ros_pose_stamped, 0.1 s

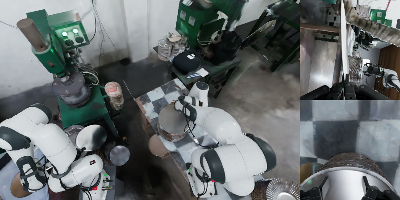R 373 -293 149, 1 7 -100, -91 -42 -4, 65. L 173 419 113, 54 -83 -16, 21 -5 98, 2. Camera -123 -8 1211, 51 -3 -86, -6 -100 0
right_pose: {position: {x: 0.3726, y: -0.2928, z: 0.1495}, orientation: {x: -0.841, y: 0.539, z: 0.014, w: 0.032}}
right_gripper: {position: 0.0652}
left_pose: {position: {x: 0.1732, y: 0.4193, z: 0.1129}, orientation: {x: 0.712, y: 0.268, z: 0.137, w: 0.634}}
left_gripper: {position: 0.0019}

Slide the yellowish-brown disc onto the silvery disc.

right_pose: {position: {x: 0.3639, y: -0.2948, z: 0.1365}, orientation: {x: -0.843, y: 0.537, z: 0.018, w: 0.030}}
right_gripper: {position: 0.0647}
left_pose: {position: {x: 0.1426, y: 0.4613, z: 0.1109}, orientation: {x: 0.700, y: 0.313, z: 0.143, w: 0.625}}
left_gripper: {position: 0.0000}
